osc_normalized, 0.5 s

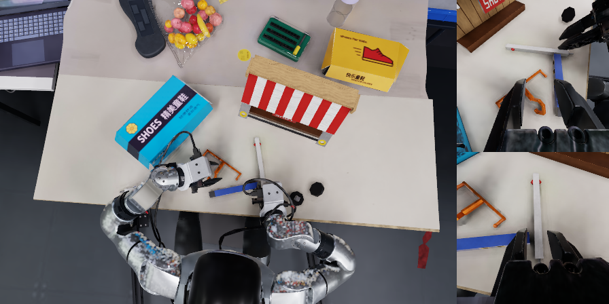R 247 -72 51, 73 22 -65, 29 -96 0, 27. L 254 68 102, 32 -74 -59, -91 -40 0, 35. Camera 154 24 919, 19 3 -98, 17 -99 1

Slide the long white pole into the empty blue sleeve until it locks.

[0.006, -0.005, 0.006, -0.007, -0.004, -0.003, 0.38, -0.079, -0.247, -0.160, 0.046, 0.022, -0.054, 0.19]
